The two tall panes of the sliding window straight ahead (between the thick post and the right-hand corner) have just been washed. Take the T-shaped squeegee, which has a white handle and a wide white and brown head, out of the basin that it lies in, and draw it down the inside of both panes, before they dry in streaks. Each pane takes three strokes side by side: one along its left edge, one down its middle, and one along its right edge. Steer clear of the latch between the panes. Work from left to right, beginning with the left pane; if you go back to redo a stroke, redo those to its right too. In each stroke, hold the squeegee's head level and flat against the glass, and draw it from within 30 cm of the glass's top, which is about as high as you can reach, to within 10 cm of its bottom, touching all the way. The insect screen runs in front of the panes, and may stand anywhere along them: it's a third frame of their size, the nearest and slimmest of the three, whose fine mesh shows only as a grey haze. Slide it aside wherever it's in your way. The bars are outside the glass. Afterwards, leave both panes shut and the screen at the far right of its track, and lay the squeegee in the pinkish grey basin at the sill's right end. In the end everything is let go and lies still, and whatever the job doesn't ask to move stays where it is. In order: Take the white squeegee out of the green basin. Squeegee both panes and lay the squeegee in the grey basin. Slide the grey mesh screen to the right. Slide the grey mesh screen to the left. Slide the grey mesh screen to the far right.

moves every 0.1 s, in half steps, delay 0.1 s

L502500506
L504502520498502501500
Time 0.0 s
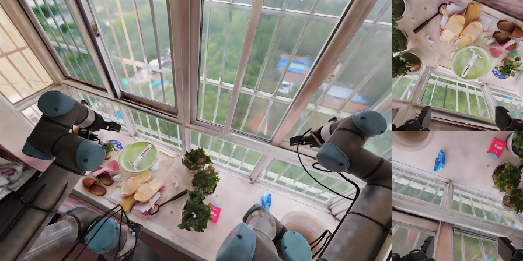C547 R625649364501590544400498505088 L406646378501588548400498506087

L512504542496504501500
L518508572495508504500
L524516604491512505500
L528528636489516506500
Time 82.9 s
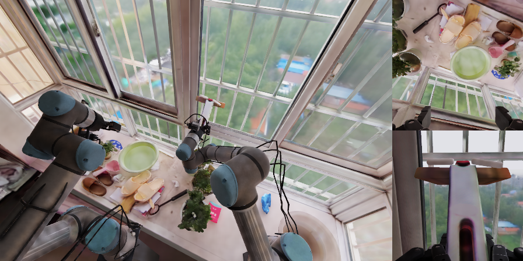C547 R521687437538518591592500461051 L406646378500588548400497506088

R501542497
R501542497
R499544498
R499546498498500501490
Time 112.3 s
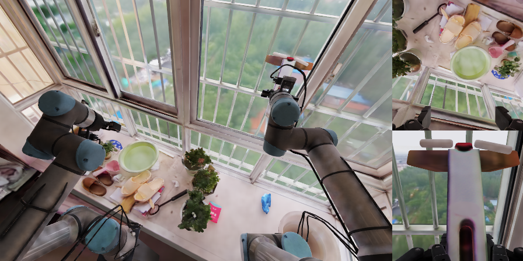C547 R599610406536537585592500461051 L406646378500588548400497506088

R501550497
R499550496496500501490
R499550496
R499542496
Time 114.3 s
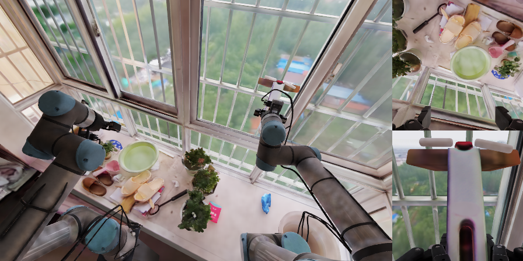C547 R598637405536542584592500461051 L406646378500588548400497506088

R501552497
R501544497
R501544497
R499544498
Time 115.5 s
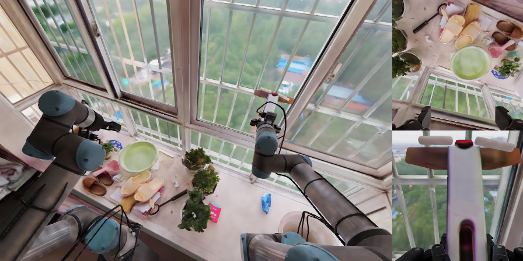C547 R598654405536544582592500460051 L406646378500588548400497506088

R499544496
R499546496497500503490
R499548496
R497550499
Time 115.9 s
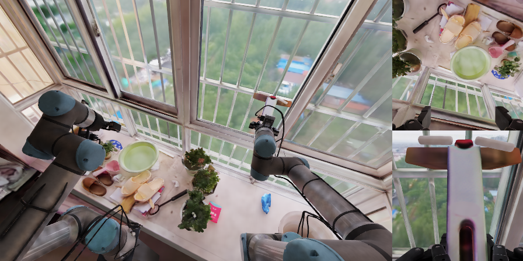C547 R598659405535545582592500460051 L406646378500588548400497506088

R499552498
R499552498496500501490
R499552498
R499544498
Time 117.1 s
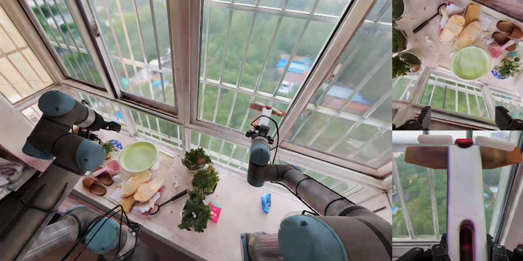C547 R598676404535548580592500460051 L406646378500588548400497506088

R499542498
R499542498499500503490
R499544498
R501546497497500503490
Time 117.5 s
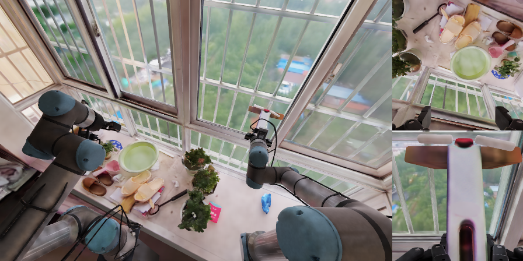C547 R598681404535549580592500460051 L406646378500588548400497506088

R501550497
R501550496
R499552496
R499552496496500501490
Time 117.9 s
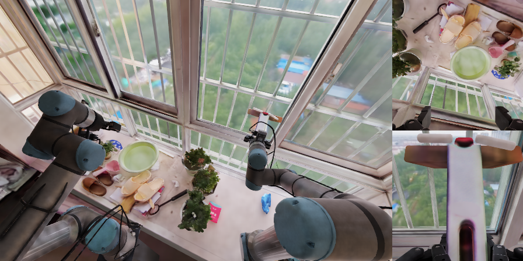C547 R598687404534550580592500460051 L406646378500588548400497506088

R499552498
R499542498
R499542498
R499544498
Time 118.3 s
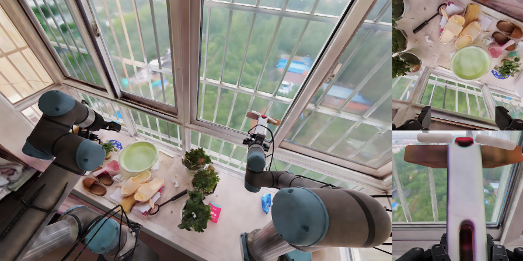C547 R598692404534551579592500461051 L406646378500588548400497506087

R499546498498500501490
R499550496
R499550496496500501490
R501552496
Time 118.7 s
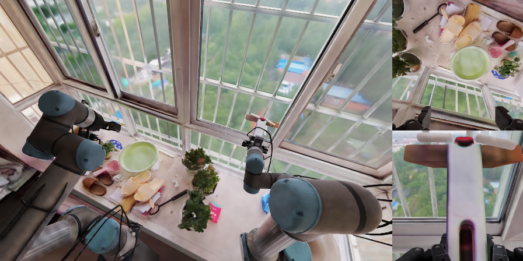C547 R598698404534552579592500461051 L406646378500588548400497506087

R499552496
R501552497
R501542497
R499542498498500501490
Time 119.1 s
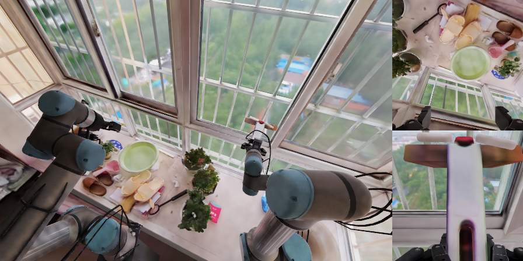C547 R598704404534552578592500461051 L406646378500588548400497506087

R499542498
R499546496496500501490
R499548496
R499550496
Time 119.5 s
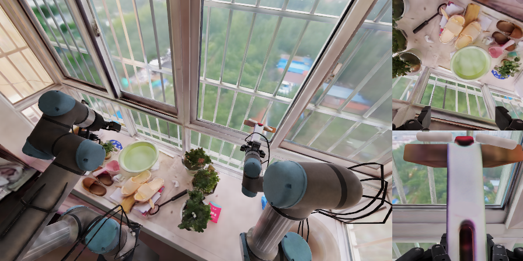C547 R598709404534553578592499461051 L406646378500588548400497506087

R499550496497500503490
R501552497
R501552497
R501542497
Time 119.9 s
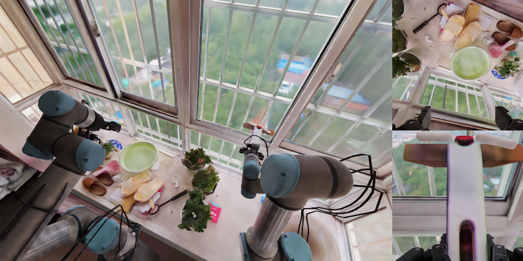C547 R597715403533554577592500461051 L406646378500588548400497506087

R499542496
R499542496496500501490
R499546496
R499548496
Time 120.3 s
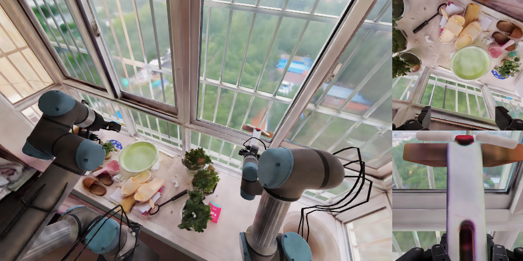C547 R598720403533555577592500461051 L406646378500588548400497506087

R499550496
R499550498
R499550498496500501490
R499552498
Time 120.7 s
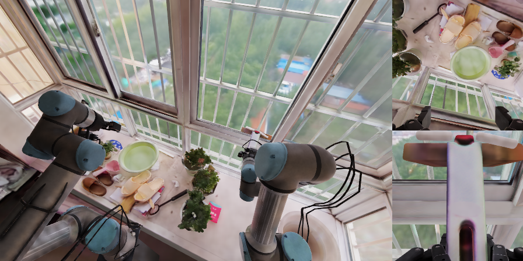C547 R597726403533556576592500461051 L406646378500588548400497506087

R499542498
R496484489
R493424479502500499490
R492372471
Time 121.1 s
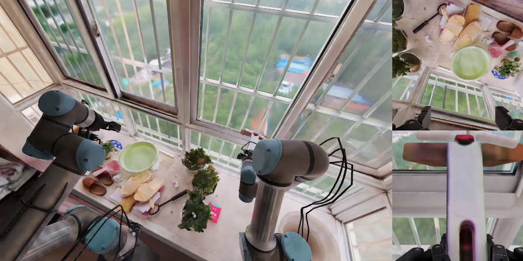C547 R597726402532557576592500461051 L406646378500588548400497506087

R492338465506500498490
R492322465
R495360472
R497358473
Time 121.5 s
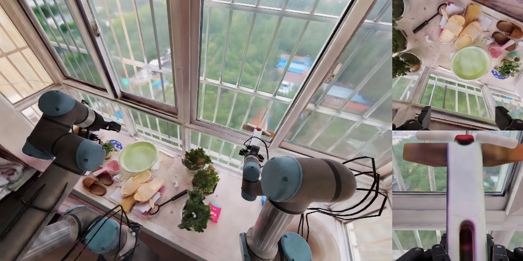C547 R596709399533555577592500461051 L406646378500588548400497506087

R499352477504500499490
R499334479506500498490
R499320479506500498490
R499358484
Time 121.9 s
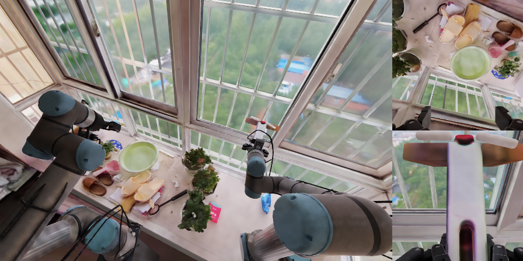C547 R596691397533554577592500461051 L406646378500588548400497506087

R501354483506500498490
R501350483
R501334483506500498490
R500320481
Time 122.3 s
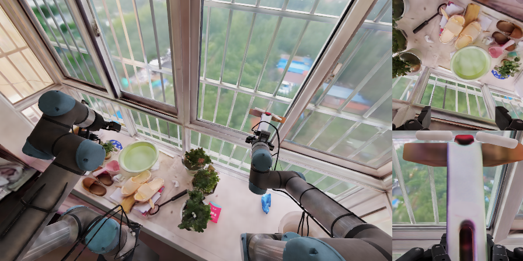C547 R596673395533552578592500461051 L406646378500588548400497506087

R501358485
R501354483504500499490
R501350483506500498490
R500334481
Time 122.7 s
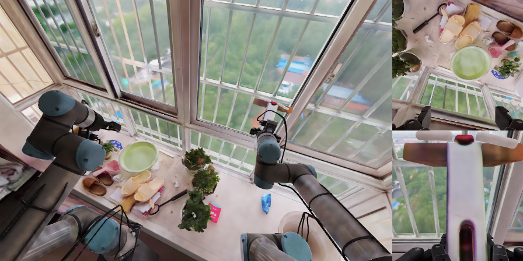C547 R596655394534551579592500461051 L406646378500588548400497506087

R500320481506500498490
R501358483
R501354483503500497490
R501350483503500497490
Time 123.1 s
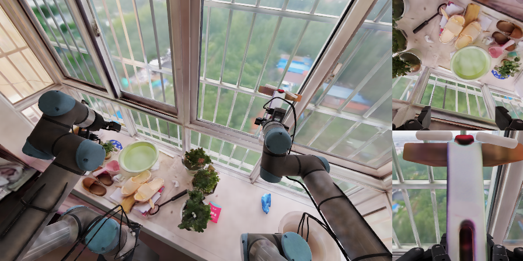C547 R597636392534549580592500461051 L406646378500588548400497506087

R501334483505500496490
R500320481506500498490
R501358483
R501356483
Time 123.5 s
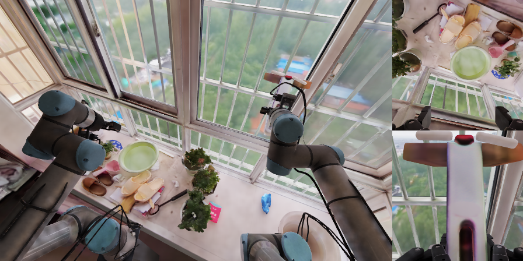C547 R597616390535547581592500461051 L406646378500588548400497506087

R501350483504500499490
R501336483506500498490
R500322481506500498490
R502316480505500496490
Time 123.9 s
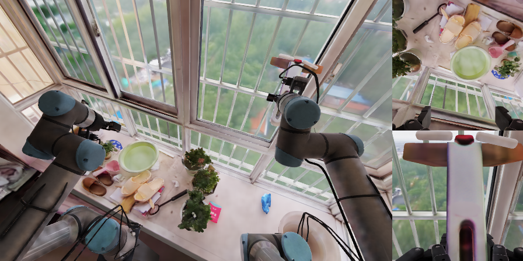C547 R597595388535545582592500461051 L406646378500588548400497506087

R501358485
R502356487
R503352491504500499490
R505336496
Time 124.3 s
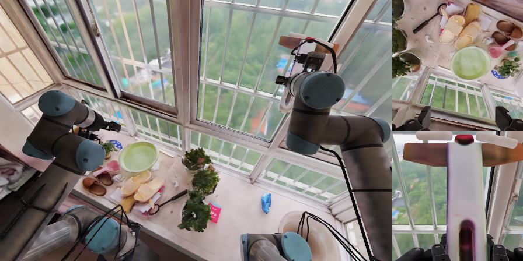C547 R597579387535544583592500461051 L406646378500588548400497506087

R509322501506500498490
R508362504
R505404503
R504446501
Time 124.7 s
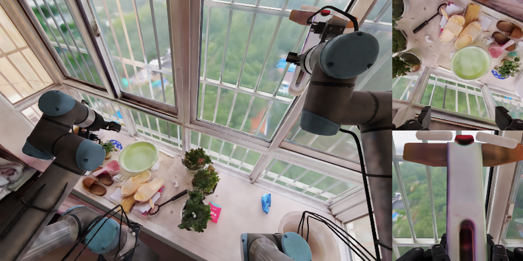C547 R598560387535542583592500461051 L406646378500588548400497506087

R502474499
R502488499
R500494500
hold
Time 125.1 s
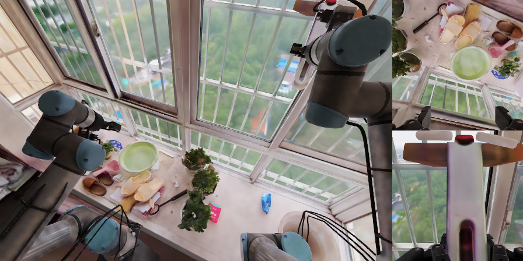C547 R598557387536542584592500461051 L406646378500588548400497506087

hold
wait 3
L505498509
L523488530504504501500
L551474565507506502500
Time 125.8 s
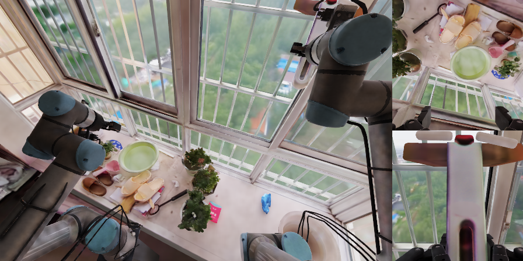C547 R598557387536542584592500461051 L406646379500588548400497506087

L590458607511510503500
L638444648514514504500
L692436683518516504500
L664448650516514503500
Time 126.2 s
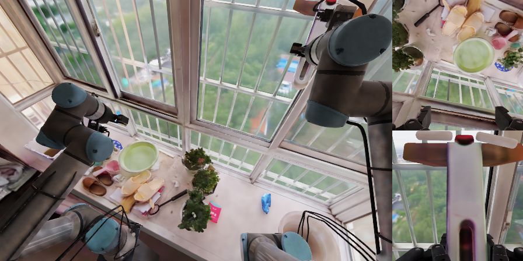C547 R598557387536542584592500461051 L418641392502586552401495510087

L711448666518516504500
L663464621513512502500
L724464640518514503500
L676476606513512502500
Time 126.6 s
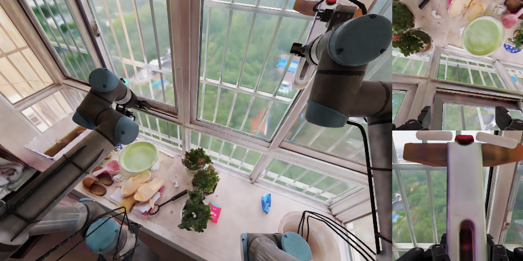C547 R598557387536542584592500461051 L443635413504582558402493517087

L752478625519514500500
L701486591515512499500
L783492602520516497500
L725498575516512497500
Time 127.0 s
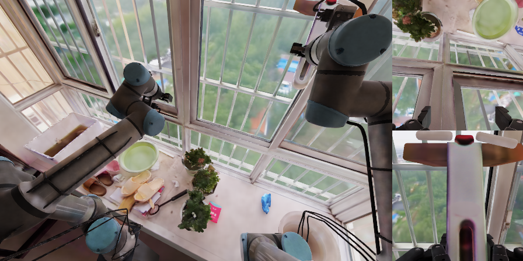C547 R598557387536542584592500461051 L466633424507578562403491521087

L809508574520516496500
L743510552516512497500
L826526541519516494500
L755522525515512495500
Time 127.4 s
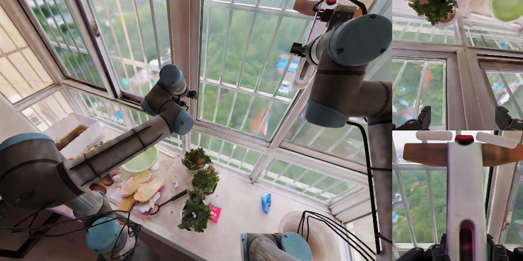C547 R598557387536542584592500461051 L499634433512573567404491526087

L834542502520516491500
L759536494515512493500
L830558466518516490500
L752548466514512491500
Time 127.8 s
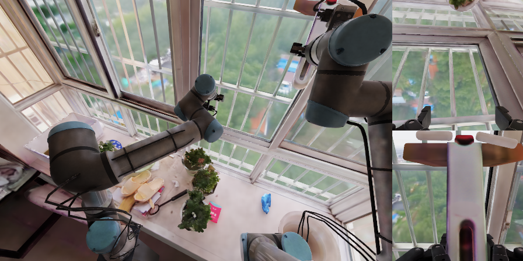C547 R598557387536542584592500461051 L539639433519567572406492532087

L814570431517516488500
L740556441514512491500
L790578403515516489500
L720562420512512492500
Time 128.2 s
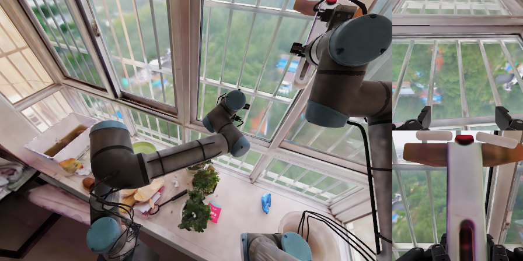C547 R598557387536542584592500461051 L568645427525562574407494536087

L759584384513514489500
L693566408509510491500
L720584376511512488500
L664564403508508491500
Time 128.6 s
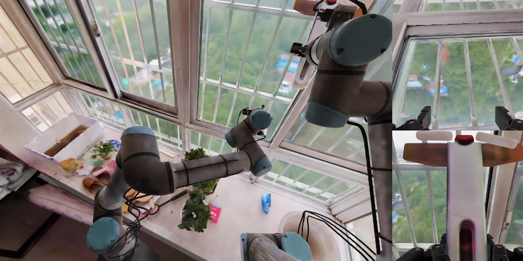C547 R598557387536542584592500461051 L595654415531557576409495541087

L681578379509510489500
L678582369509510489500
L667582368509510489500
L635570387507508489500
